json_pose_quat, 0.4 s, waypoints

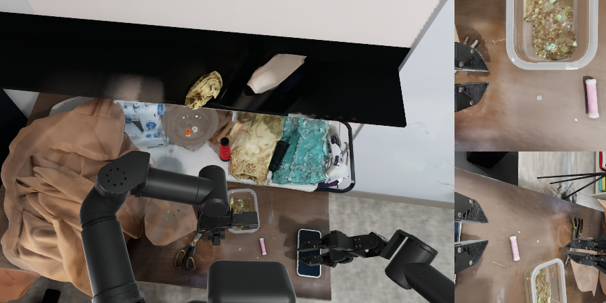R 280 -200 97, -5 70 -71, 100 6 0, 24. L 312 82 50, -1 0 -100, -98 -18 1, 17. Camera -2 40 1281, 46 3 -89, 10 -99 2
{"right": {"position": [0.280, -0.200, 0.097], "rotation": [0.279, -0.632, -0.674, -0.262], "gripper": 0.024}, "left": {"position": [0.312, 0.082, 0.050], "rotation": [0.001, 0.767, -0.642, -0.003], "gripper": 0.017}}

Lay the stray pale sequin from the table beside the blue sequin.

{"right": {"position": [0.281, -0.200, 0.097], "gripper": 0.025}, "left": {"position": [0.294, 0.014, 0.044], "rotation": [0.000, 0.766, -0.643, 0.001], "gripper": 0.018}}
